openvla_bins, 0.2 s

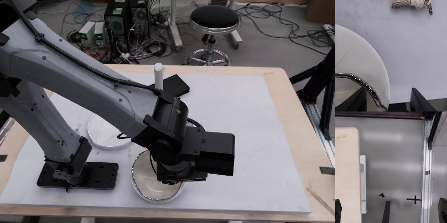R 623 -213 496, 1 19 98, 100 5 -2, 98. L 45 145 515, 21 45 87, 98 -12 -17, 45. Camera 563, 1 -63 -77

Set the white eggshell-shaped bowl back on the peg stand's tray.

128 128 128 128 128 128 255 128 128 128 128 128 128 118
